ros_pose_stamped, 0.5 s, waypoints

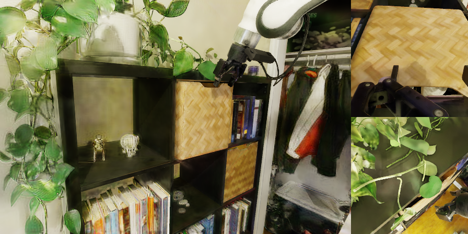R 544 87 313, 45 -2 -89, 3 100 0, 88. Camera 74 699 319, 77 -61 -18, -62 -79 3
pose: {position: {x: 0.5445, y: 0.0874, z: 0.3126}, orientation: {x: 0.014, y: 0.972, z: -0.005, w: 0.233}}
gripper: {position: 0.0876}

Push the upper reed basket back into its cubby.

finished: true
